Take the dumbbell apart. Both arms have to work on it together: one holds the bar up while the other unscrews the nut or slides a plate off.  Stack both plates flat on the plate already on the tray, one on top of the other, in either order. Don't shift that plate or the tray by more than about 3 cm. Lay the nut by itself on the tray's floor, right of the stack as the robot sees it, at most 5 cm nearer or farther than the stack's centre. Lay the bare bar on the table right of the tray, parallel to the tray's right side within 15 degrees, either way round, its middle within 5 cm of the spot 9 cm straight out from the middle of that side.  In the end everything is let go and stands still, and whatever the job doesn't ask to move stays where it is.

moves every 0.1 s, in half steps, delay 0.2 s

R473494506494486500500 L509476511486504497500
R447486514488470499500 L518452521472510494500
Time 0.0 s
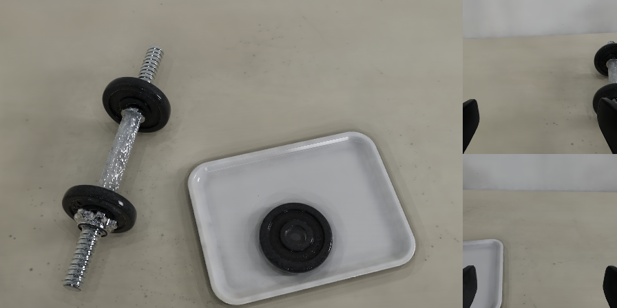C559 R576629306493532594600499508100 L425626295492529595600503507100

R426480521484460497500 L527434538462514493495
R418472524486458497500 L533428549462514493500
R414474524488460497500 L536444559460514493495
R412480522488462497500 L537454565460512493500
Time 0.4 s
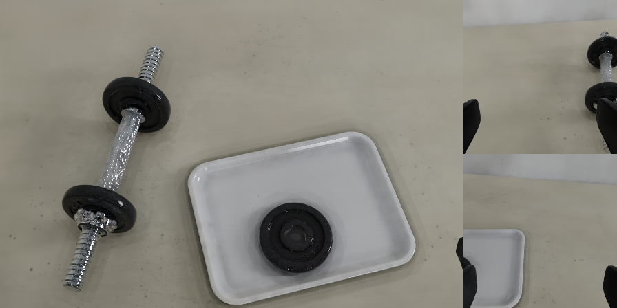C559 R567629307478541589597499524100 L428619299497544590600503502097

R412486518488464495500 L539468569462510495500
R413490516490464495500 L539476573464510497500
R411496511490466495500 L543486575466508499495
R411500509492468493500 L545492575468508500495
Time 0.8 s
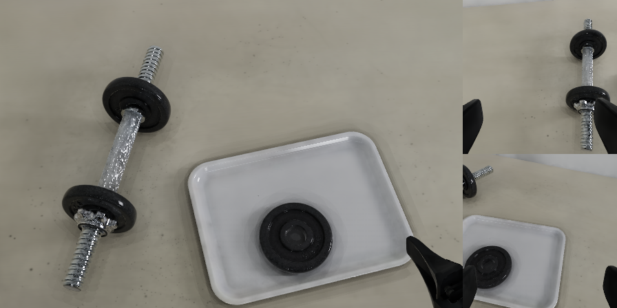C559 R553627309460550577589500546100 L434612309505563578600499494093

R411504505492470493500 L549502574470508500495
R412506502492470495500 L547510574470508502500
R440502504496482498500 L549518572472508502500
R468496504500490500500 L551524570472506504500
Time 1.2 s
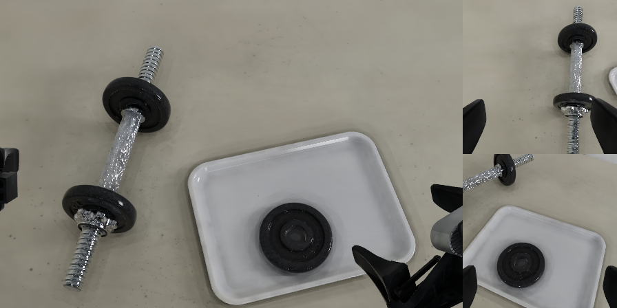C559 R539629309449557564578500562100 L441611321508576564599498490087

R487492507 L553530564474506504495
R493492508 L554532562474506504495
R493494508 L552540558476506504495
R496494506 L554544554476506504500
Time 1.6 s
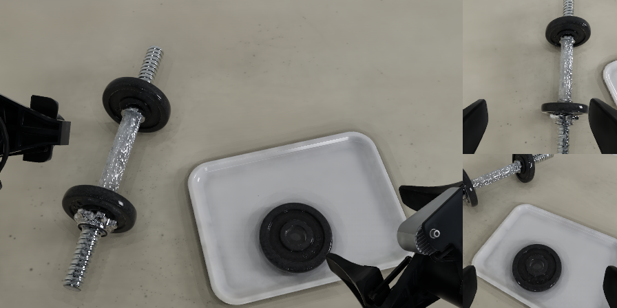C559 R534630308446559560574500567100 L449617332508586550599499485084

R496494506 L551546546478504504500
R498494504 L545542537480504503500
R500498504 L538536531484502503500
L527522520490502501500
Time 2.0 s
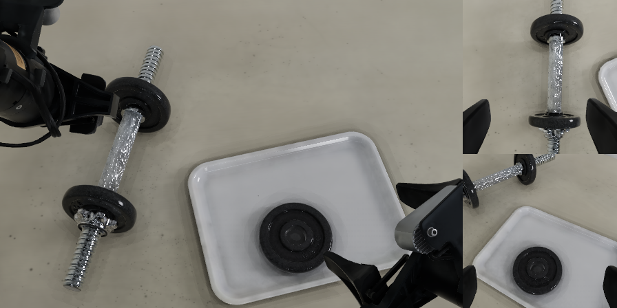C559 R533629309445558560574500568100 L456624341507593537598500482080

L523518514492500501495
L521516514494500502495
L521516514494500502500
L519516511
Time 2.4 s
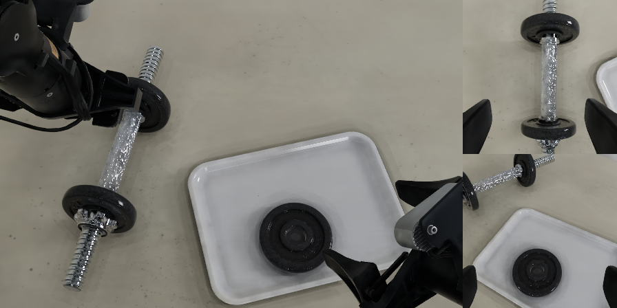C559 R533629309445558560574500567100 L460629344506595531598500481077

L517514509494502502500
L515512509
L515512511
L515512509496502502500
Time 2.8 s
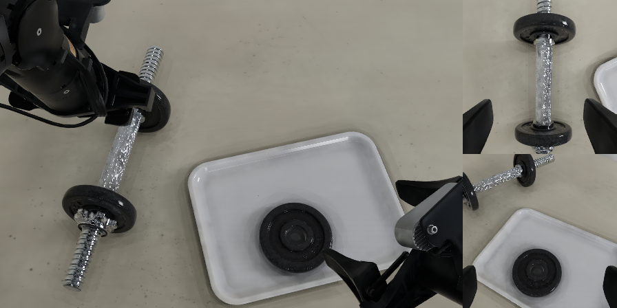C559 R533629309445558560574500567100 L462632345506596528598500480076

L514508507
L510502507
L508500505
L506500502
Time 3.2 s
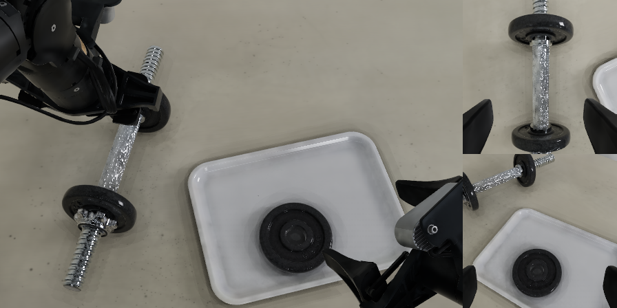C559 R533629309445558560574500567100 L464634346505596526598500479076

L506500502
L506500502
L504500502
hold
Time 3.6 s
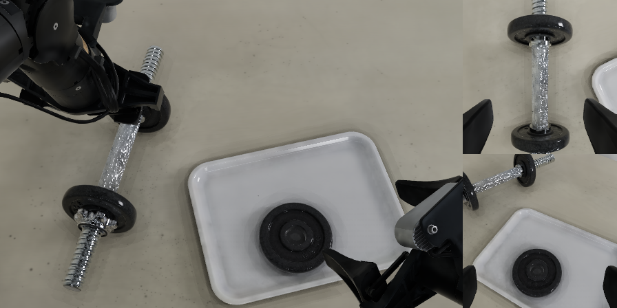C559 R533629309445558560574500567100 L464633347505596526598500479076

hold
hold
L500530496494500502495
L500558494486500503495
L499582490482500503493
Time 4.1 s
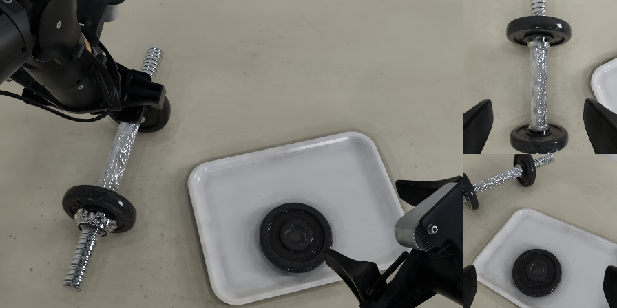C559 R533629309445558560574500567100 L464634347505596526598501479075

L499592488480500503494
L499592488480500503492
L501590490482500501495
L499586490482500501492
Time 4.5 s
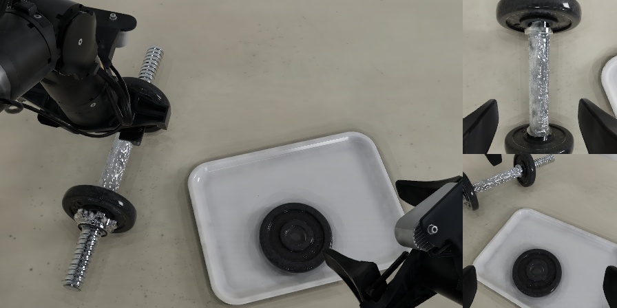C559 R533629309445558560574500567100 L464646345502599516598502479066

L499580488482500501494
L499556492486500501500
L496546494488500501493
L498538496490500499493
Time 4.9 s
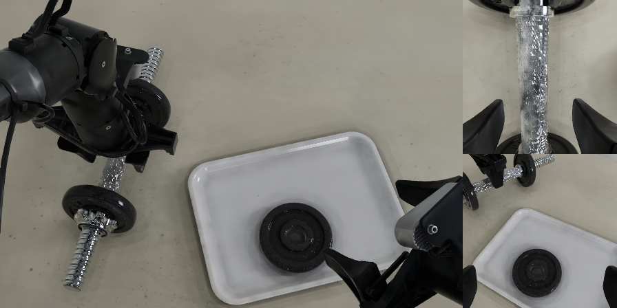C559 R533629309445558560574500567100 L464659343500600505598502479057

L498536498490500499500
L498528498492500499500
L496524500
L498520500
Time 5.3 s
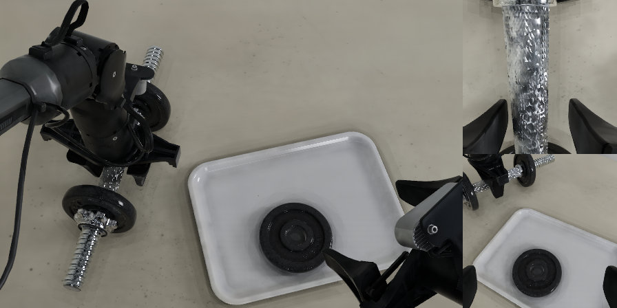C559 R533629309445558560574500567100 L464666342498600499598502479051

L498516502
L498516502
L498516500
L496514500
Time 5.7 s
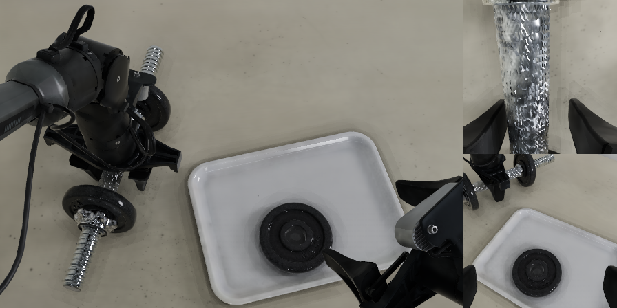C559 R533629309445558560574500567100 L464669342498600498598502479051

L496512498
L496510498
L496508498
L496506498498498498460
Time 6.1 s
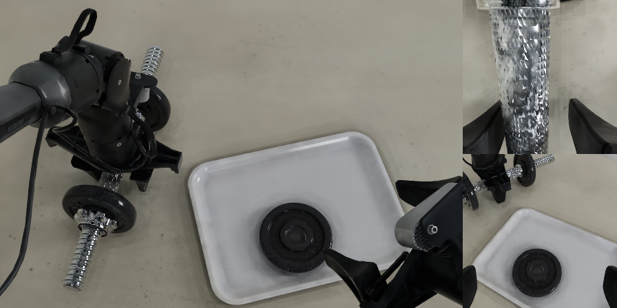C559 R533629309445558560574500567100 L464670342498600498598502478051

L496504498498498498460
L496504498498498498465
L500504496498500498481
L500504496498500498481
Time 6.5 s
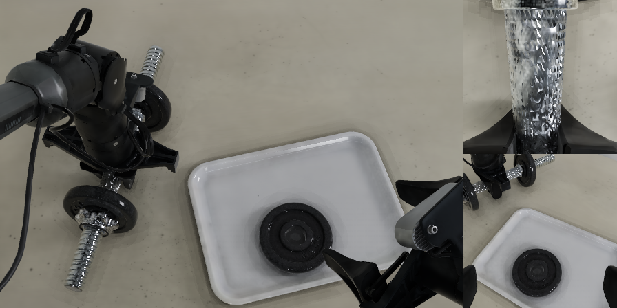C559 R533629309445558560574500567100 L463671343498600498598502480020

L502504496500500498481
L502498496
L500494496
L500494496
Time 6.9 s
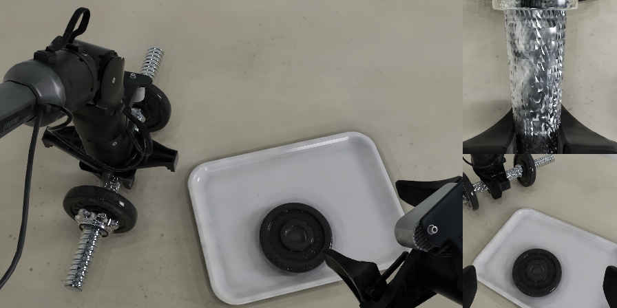C559 R533629309445558560574500567100 L463671343499600498598501479021

L500496496
L500496498
L500496498
L500494498
L500496496
L500496498
L500496498
L500496498
L500496498
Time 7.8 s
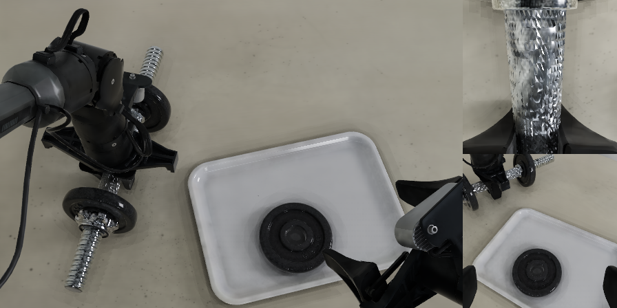C559 R533629309445558560574500567100 L463671342499600498598500480021

L502496500
L502496500
L502496502
L502468502508500499490
L502440502516500497490
L504422500525506494490
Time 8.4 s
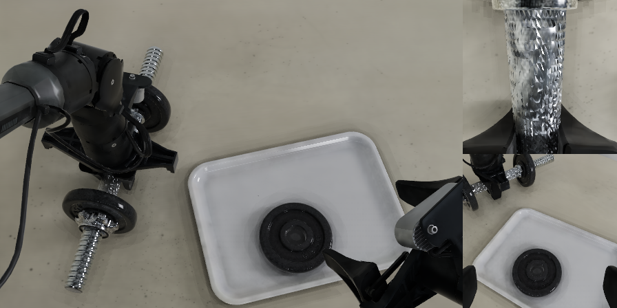C559 R533629309445558560574500567100 L463671342499600498598500480021

L508404507531510488490
R484486521503504508500 L513394515537520483490
R471472540507508519500 L522384526542528475490
R454456553510508529500 L529376536549534467490
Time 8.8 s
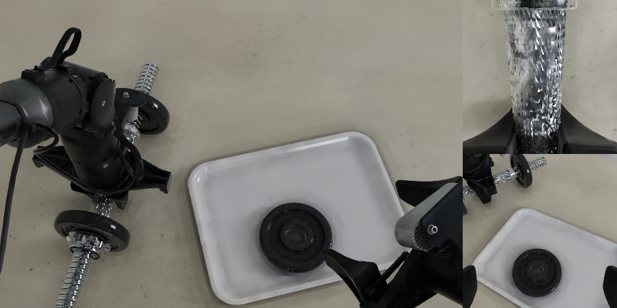C559 R533629309445558560574500567100 L461670334499600496597500477021

R444444558511506535500 L537368547555538464490
R434444553509500539500 L536366555557538462490
R427446545507494541500 L534368555557536462490
R419450534505488542500 L533372549557536462490
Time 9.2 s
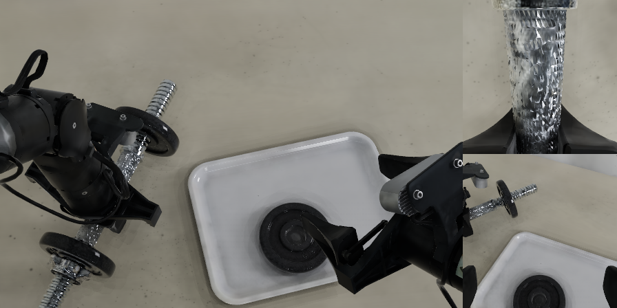C559 R527625317442549565577508563100 L463666325511599498591489459021

R416452526501486544500 L531374544555536462490
R414456518497482546500 L531374544555536464490
R415460510493478544500 L529374546555534464490
R418468498489474541500 L529374544555534464490
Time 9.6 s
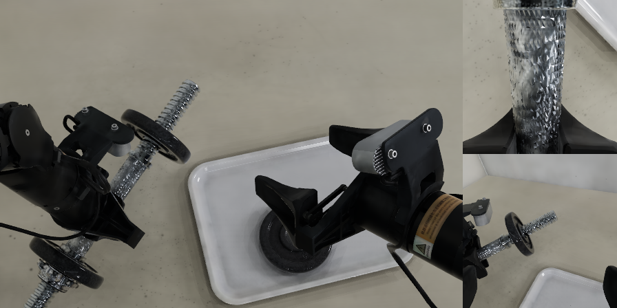C559 R515620323430536562571524566100 L466659321529596503577479440021

R426474491487474539500 L529374540553532464490
R449480490490480527500 L525386544546520471490
R457482487490482523500 L525390538540518473490
R461484487488482521500 L525392538538518473490
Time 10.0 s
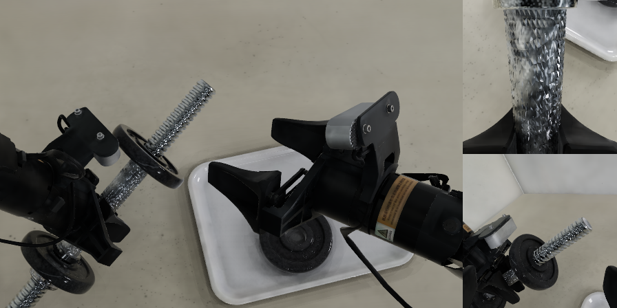C559 R503617323418524551556543570100 L468653319544589507559477423021

R461486487488482521500 L525392536536516473490
R471486488493484516500 L523396538534512474490
R475486488493486514500 L525398536532510476490
R479488488493488512500 L526400534530510476490
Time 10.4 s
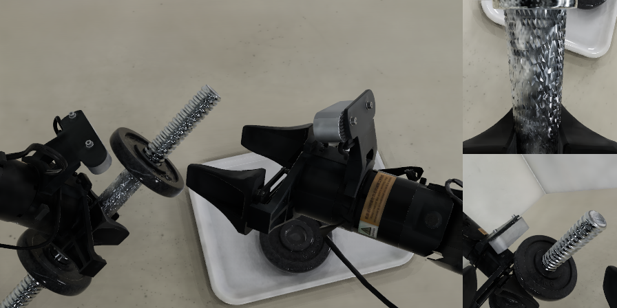C559 R497617322411518543545554571100 L469650317552585508549478416021

R479490488493488512500 L526400532530512476490
R479490488493488512500 L526400530530512474490
R479490486493488512500 L526400528530512474490
R481490489493488512500 L528400530528510476490
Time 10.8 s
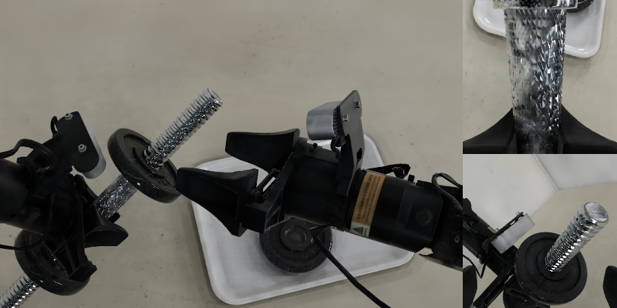C559 R494617320408515537538560570100 L469648316556583507542479412021

R487488491497490508500 L528404532526506478490
R492488495500494506500 L526406534524502480490
R494488498 L525408536522500480490
R496490498 L525410536522498480490
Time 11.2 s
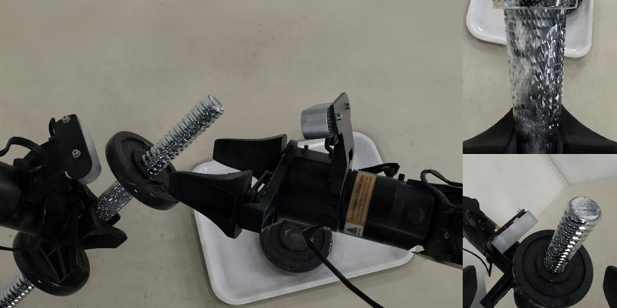C559 R492617319406513532533565569100 L470647315559581506536481409021

R496490498 L525410536520498479490
R496490498 L525410536519498481490
R498494498 L524418534519498483490
R498496498 L520428532517498485490
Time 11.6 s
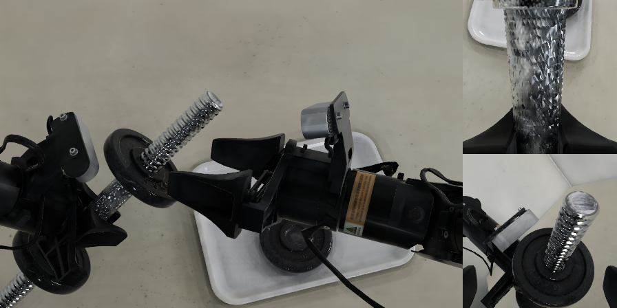C559 R492616319406512532532565569100 L470645316560579507536481408021

L516442527515498487490
L510460521511498491490
L503482512506500496490
L500496506
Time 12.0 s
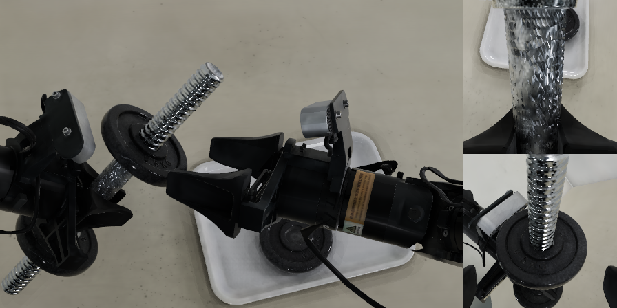C559 R492616319406512531531565569100 L472637319565575512535485408021

hold
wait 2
R476502504
R451508510
R442504522
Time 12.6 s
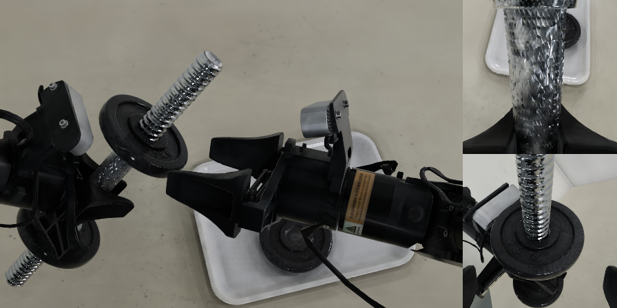C559 R491615319406511531531565570100 L473636320566574514535486407021

R449504534
R457498541
R459492545
R472496528
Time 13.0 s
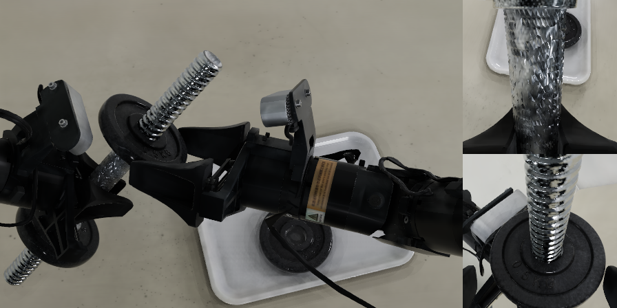C559 R483614322405510530529564571100 L473636320566574514535487407021

R487502515
R496510504
R498512502
R498512502
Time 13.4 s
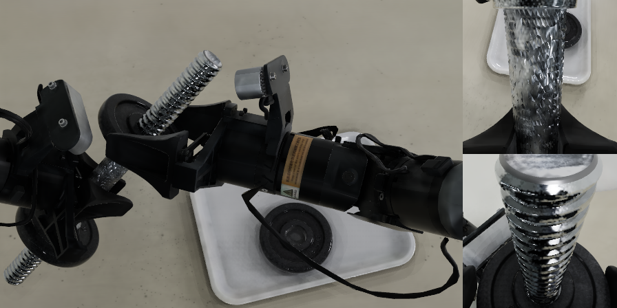C559 R478612326406510532530564570100 L472636320566574514535487407021

R500512502
R500510502498500498480
R500508502498500498480
R500504500500498500485
R500504500500500500485
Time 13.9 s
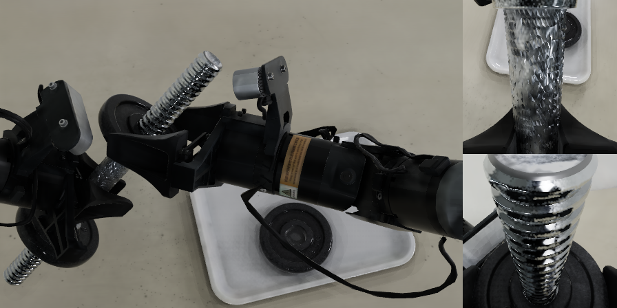C559 R478613326406511532531565570095 L472636320566574514535486407021

R500504500500500500485
R516486507
R533470514
R547454521
R556440530
R563428541502506502490 L494500504
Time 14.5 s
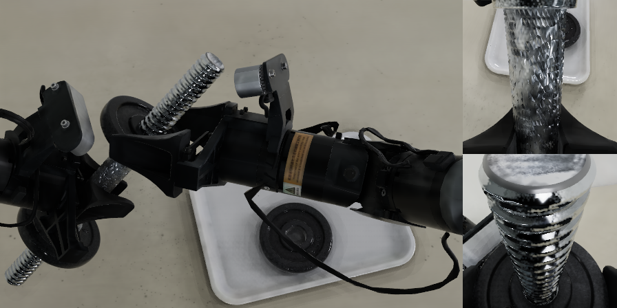C559 R479613326405512529530565570095 L473636320566574513533486407021

R567424545502508504490 L490502505
R569422547504508504490 L488504503
R569420547504510504490 L488506501
R567420543504508506490 L488506501
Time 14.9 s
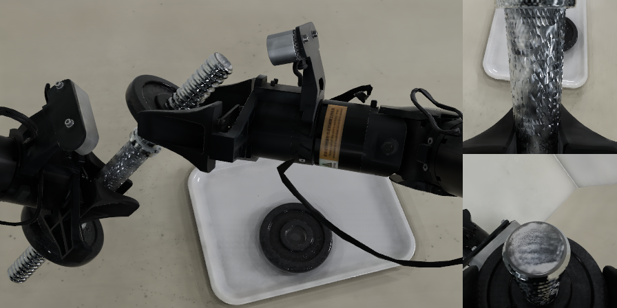C559 R486606329405514526529565570095 L474635320567573513533487406021

R565416541504508506490 L490506499
R548430532505508508490 L488504499
R531440520507506509490 L488504497
R519452511507504509490 L490504495
